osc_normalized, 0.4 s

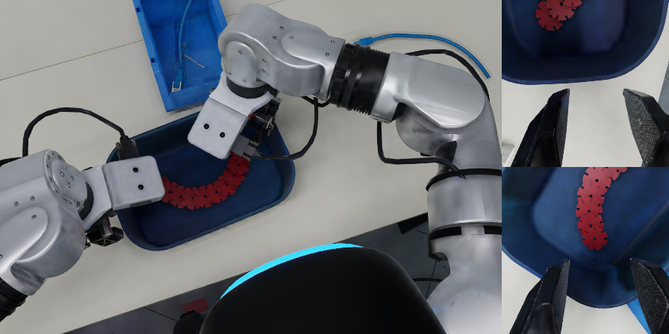R 302 -38 94, -14 14 -98, 75 66 -1, 46. L 242 149 97, -1 -12 -99, -100 -1 1, 42. Camera 75 26 693, 28 -10 -96, -32 -95 0

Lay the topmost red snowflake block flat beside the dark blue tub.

[0.000, 0.010, -0.207, 0.000, 0.003, 0.065, -0.09, 0.000, 0.000, 0.000, 0.000, 0.000, 0.000, 0.04]
